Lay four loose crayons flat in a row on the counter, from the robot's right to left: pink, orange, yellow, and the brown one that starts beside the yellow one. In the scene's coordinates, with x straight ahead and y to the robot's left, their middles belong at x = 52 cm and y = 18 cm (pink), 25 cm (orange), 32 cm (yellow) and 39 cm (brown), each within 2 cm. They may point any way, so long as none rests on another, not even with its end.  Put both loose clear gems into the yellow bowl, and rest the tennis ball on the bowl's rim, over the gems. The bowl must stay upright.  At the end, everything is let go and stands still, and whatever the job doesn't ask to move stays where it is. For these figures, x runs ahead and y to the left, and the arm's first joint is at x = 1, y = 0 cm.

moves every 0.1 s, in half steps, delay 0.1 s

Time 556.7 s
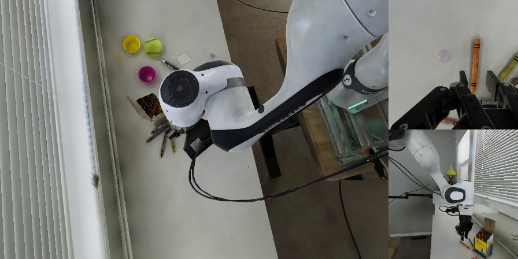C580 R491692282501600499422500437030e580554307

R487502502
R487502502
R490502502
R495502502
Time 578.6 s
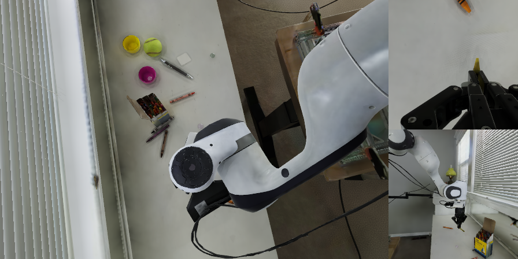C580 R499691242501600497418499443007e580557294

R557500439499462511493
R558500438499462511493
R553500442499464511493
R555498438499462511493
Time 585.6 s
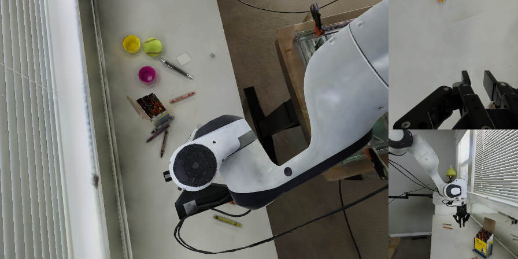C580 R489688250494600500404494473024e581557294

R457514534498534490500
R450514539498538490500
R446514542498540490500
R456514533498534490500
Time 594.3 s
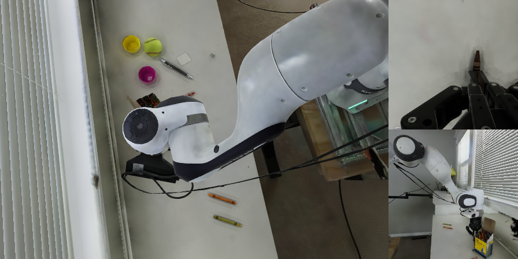C580 R470702268500600500402500518007e567570294

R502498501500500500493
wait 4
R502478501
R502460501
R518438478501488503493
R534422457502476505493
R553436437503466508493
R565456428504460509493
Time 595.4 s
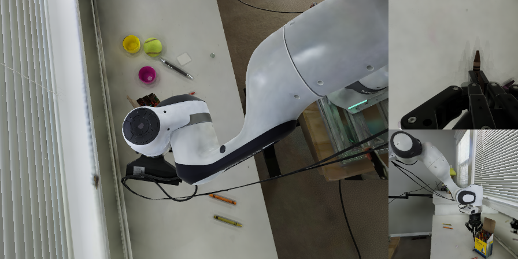C580 R473694263498600499401499510007e570567294

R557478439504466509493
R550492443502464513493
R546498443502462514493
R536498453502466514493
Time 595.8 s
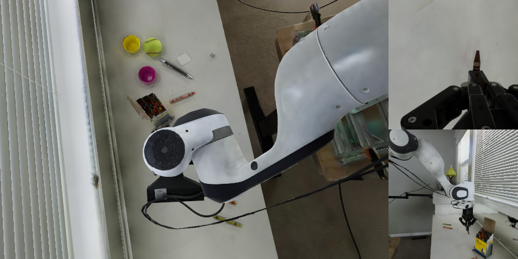C580 R483692252496600498400496491007e576562292

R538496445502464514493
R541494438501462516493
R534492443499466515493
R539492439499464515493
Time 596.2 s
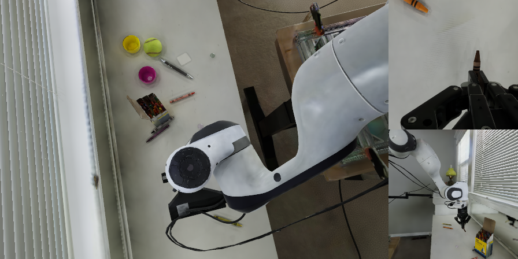C580 R490692243492600497404492474007e579559291

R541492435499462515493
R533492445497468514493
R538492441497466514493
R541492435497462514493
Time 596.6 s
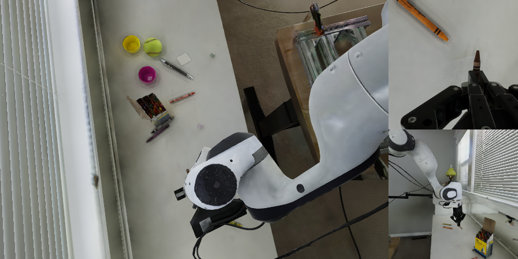C580 R498692233489599493411487456007e582558290

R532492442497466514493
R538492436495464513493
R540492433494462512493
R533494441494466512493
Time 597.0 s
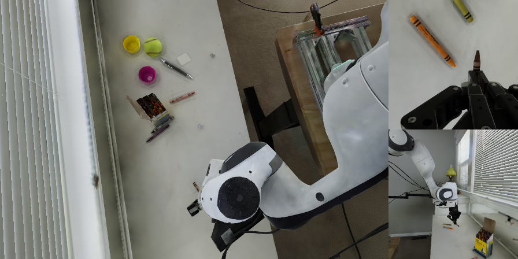C580 R504692224487599489420483443007e584557289

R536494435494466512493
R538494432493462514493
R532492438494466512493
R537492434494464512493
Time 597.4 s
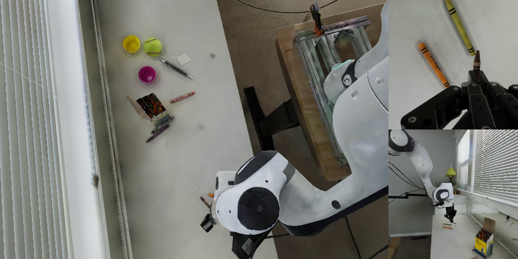C580 R512692215486598483432478430007e585556288

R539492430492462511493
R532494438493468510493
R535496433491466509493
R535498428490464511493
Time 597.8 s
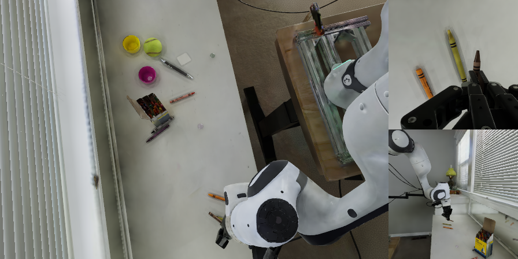C580 R519691206487597478446474420007e586556287

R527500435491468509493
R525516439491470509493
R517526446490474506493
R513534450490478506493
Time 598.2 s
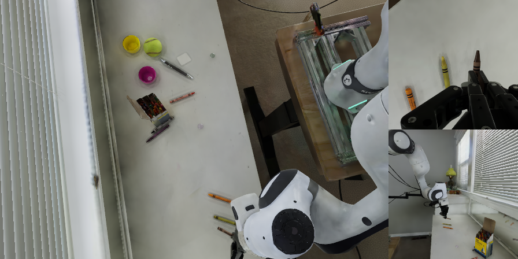C580 R526691198488596473460471413007e586557286

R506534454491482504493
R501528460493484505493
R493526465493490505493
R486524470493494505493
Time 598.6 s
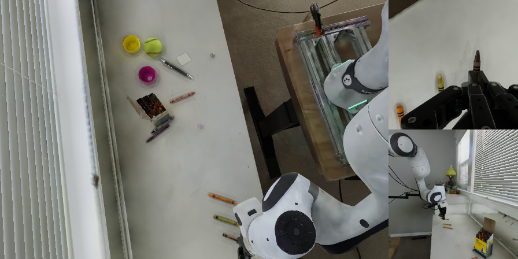C580 R530695194490595470468469411007e584559284

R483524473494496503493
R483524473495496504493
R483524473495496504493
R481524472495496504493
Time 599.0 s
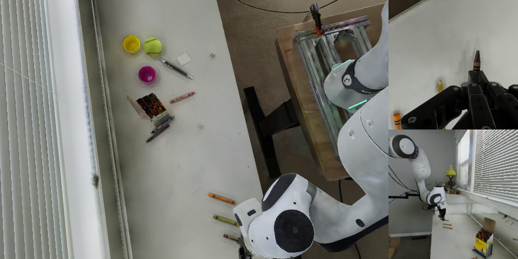C580 R531698194491595470469468410007e582561283

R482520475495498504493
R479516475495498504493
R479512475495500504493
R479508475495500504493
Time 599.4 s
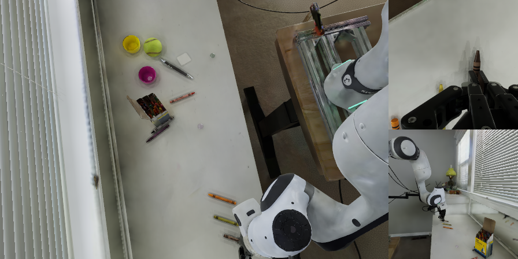C580 R531700193491595470470468410007e581562283

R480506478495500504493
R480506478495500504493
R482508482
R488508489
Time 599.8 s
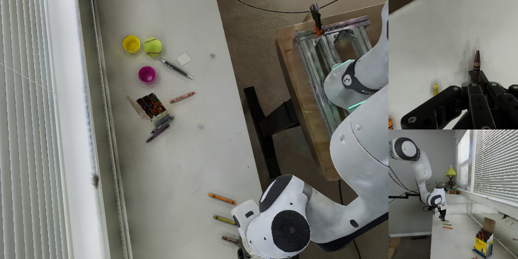C580 R529700191490594468471466410007e580563282

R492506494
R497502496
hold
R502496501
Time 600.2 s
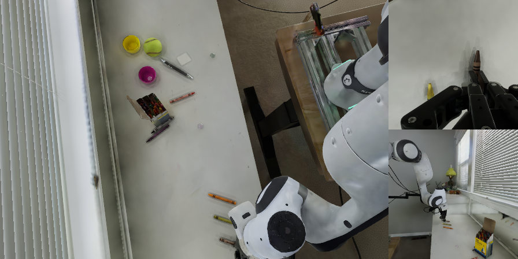C580 R528701190489594467471466411007e579565281

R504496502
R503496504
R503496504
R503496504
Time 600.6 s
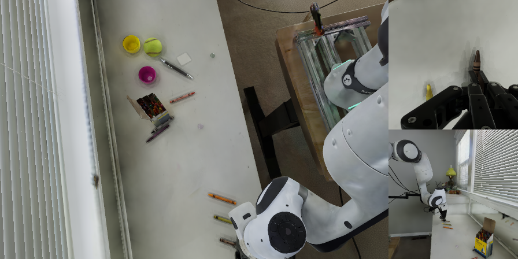C580 R528701190489594467470466411007e579565281

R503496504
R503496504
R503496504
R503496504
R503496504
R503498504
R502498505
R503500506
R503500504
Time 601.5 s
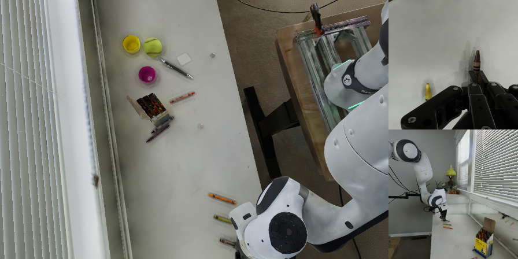C580 R528701190489594467470466411007e580564281

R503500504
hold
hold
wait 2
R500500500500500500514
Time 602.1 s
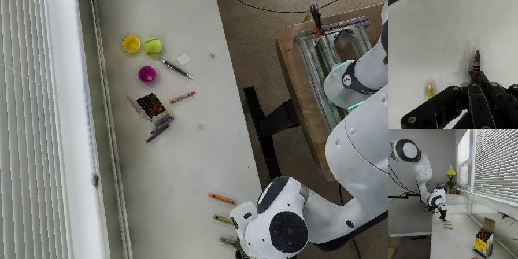C580 R528701190489594468471466411007e580564281

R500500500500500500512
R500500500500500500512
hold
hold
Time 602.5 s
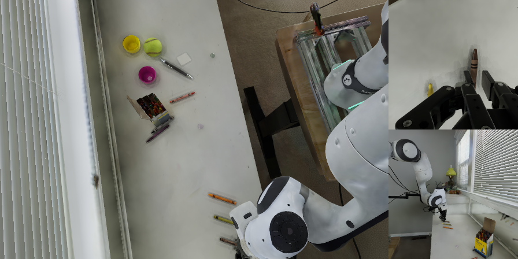C580 R528701190489594468471466411019e580564282

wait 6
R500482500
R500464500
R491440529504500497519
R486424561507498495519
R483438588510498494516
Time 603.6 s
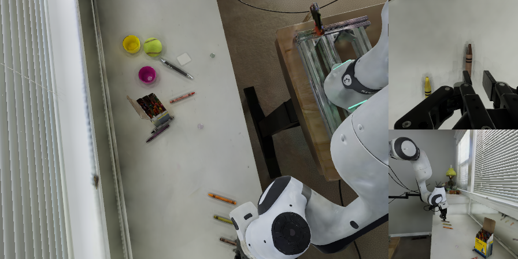C580 R527695192488594468470466411031e582561285

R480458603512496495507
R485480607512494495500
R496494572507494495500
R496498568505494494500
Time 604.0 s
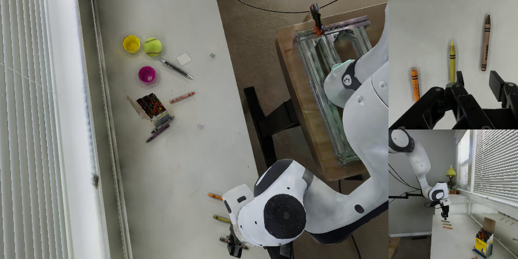C580 R522689207489596474469472409038e585555292

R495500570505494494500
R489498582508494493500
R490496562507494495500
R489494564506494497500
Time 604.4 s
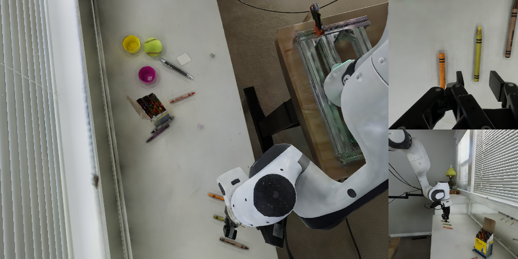C580 R519690218491597477469476408038e586553296

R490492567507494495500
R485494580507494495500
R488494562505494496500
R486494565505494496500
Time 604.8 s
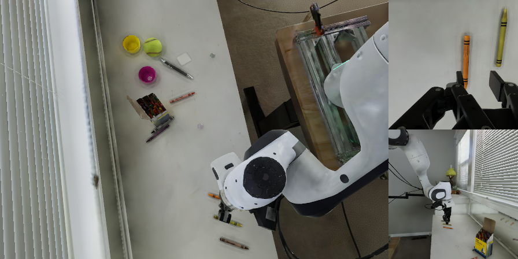C580 R517690229492598481469479407038e587552300

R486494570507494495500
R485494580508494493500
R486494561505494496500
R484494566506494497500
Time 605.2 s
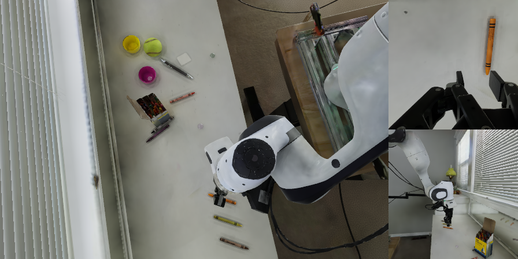C580 R514690241494599485469484406038e588550303

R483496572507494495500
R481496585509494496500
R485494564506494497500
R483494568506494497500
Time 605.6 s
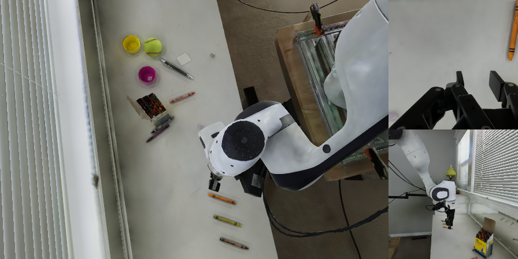C580 R511690252495599488469487406038e588549306

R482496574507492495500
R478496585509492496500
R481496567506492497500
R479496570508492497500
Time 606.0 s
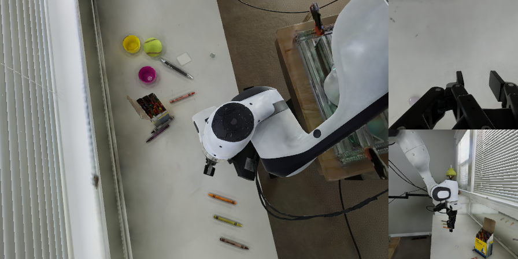C580 R508690261497600491469491406038e589549308

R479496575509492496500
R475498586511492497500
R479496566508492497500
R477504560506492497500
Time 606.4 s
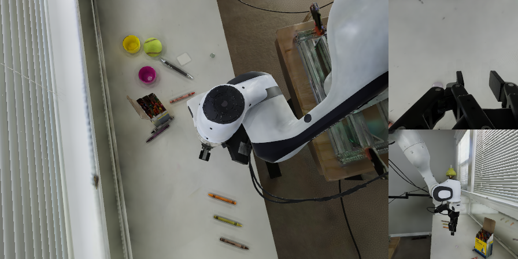C580 R506690272498600495469495405038e589548310

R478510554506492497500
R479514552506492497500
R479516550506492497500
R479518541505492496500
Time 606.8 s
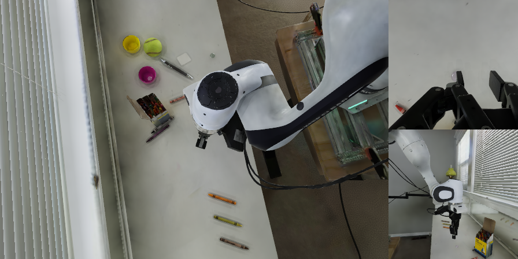C580 R504690280498600498469498405038e589548311

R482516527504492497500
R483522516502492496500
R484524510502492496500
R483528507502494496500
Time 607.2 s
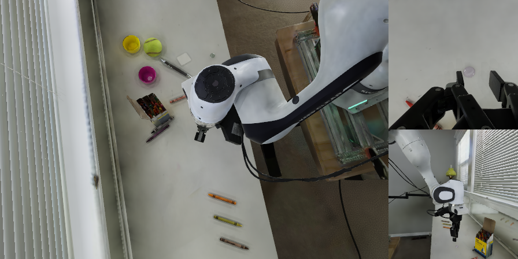C580 R504692284499600500469499405038e588549312

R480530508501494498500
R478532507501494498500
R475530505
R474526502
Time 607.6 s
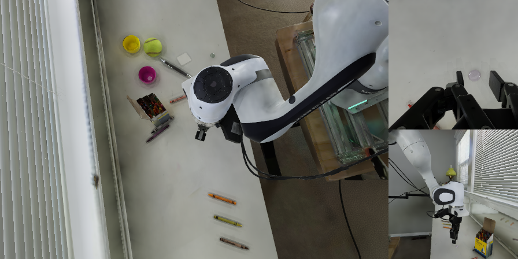C580 R505694285501600501470501405038e586550312

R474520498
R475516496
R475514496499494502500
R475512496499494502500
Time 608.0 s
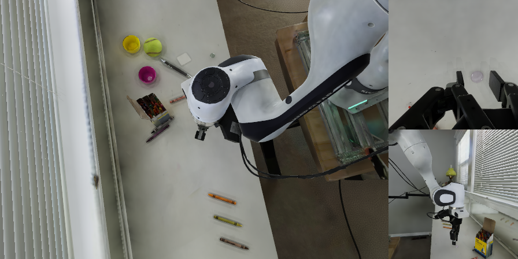C580 R505695286501600501470501405038e585550312

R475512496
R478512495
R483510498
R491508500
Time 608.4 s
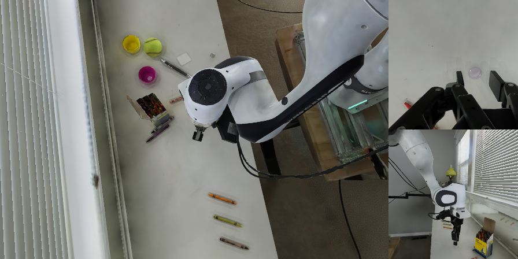C580 R502697285500600501472501404038e583551312

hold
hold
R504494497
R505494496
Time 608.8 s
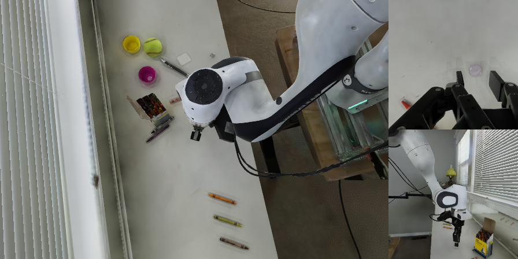C580 R501698285500600500472500404038e582552312

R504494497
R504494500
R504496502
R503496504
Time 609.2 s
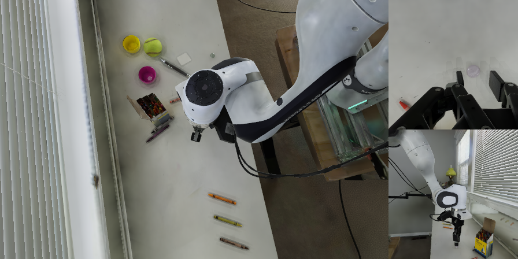C580 R501697285500600500473500404038e582552312

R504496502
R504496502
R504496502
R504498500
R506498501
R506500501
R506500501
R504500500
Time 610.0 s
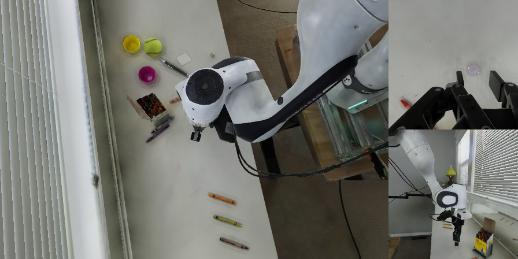C580 R501697285500600500473500404038e582552312

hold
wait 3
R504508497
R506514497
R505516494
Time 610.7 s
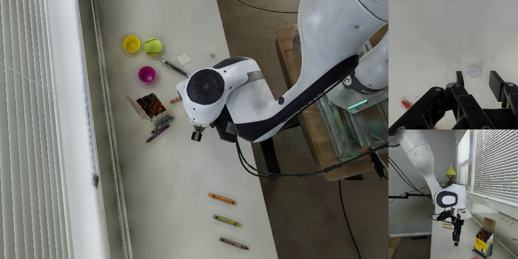C580 R502697285500600500473501404038e583552312

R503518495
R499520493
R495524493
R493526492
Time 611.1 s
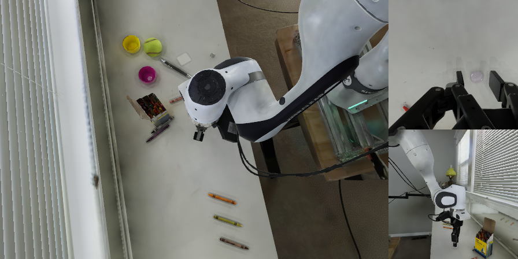C580 R504698285501600501473501404038e582552312

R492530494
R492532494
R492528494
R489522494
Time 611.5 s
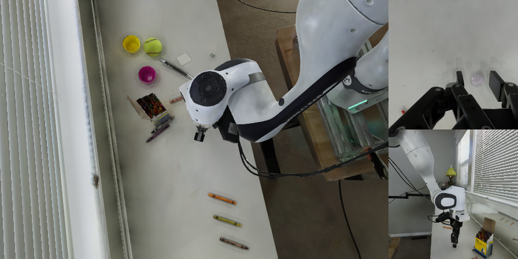C580 R504700285501600500473501404038e582553312

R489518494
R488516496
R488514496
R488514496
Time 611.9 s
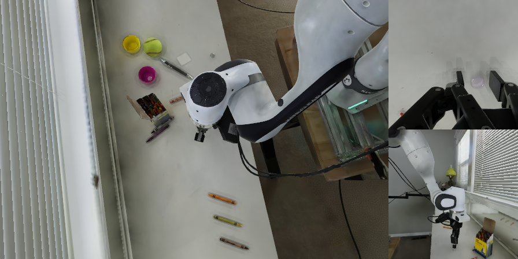C580 R504701285501600500473500404038e581553312

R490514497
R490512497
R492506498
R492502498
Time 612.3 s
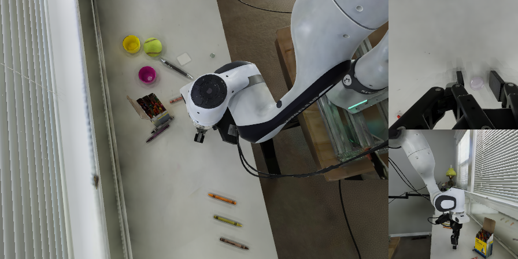C580 R504703285500600500472500404038e580554312

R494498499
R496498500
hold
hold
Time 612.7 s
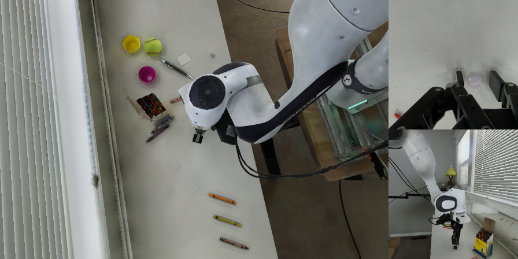C580 R502703284500600500472500404038e579554312

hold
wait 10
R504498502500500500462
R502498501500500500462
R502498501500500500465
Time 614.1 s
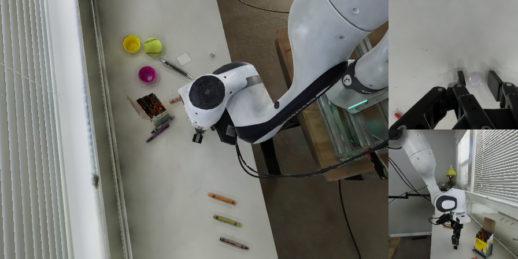C580 R503703284500600500472500404026e579554312

R502498501500500500475
R504500502500500500482
R504500502500500500482
R504500502500500500482
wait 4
R504478502
R504456502
R500410504
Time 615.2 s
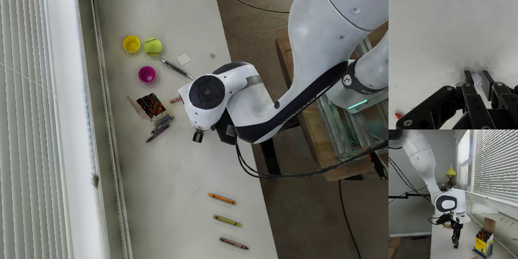C580 R503702285500600501472501404018e581553312

R495368506
R479370523
R463388540
R452416554
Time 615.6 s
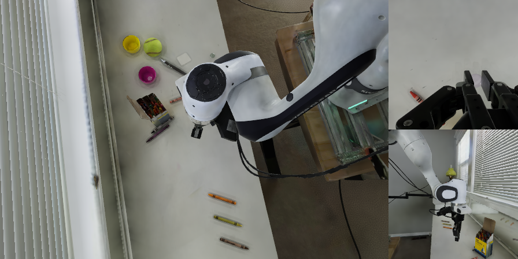C580 R500684289499600503471502404018e589548313

R460452542
R451476547494498499490
R445490550495498497490
R431496559495498497490
